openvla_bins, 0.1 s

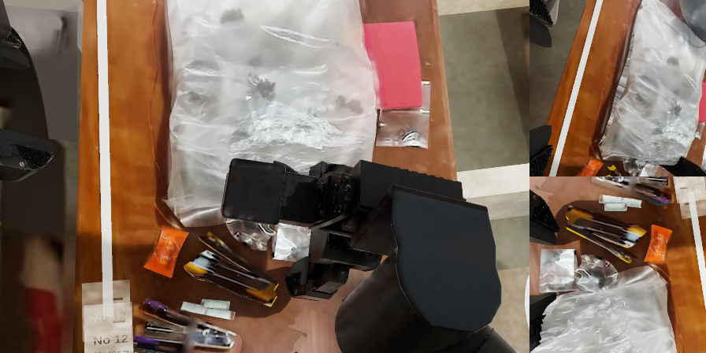R 37 63 918, -28 17 94, 14 -97 22, 56. L -217 -69 876, 49 7 87, 32 91 -26, 82. Camera 917, 0 -27 -96

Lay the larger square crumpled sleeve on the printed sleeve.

127 129 129 128 127 128 174 128 128 128 128 128 128 255
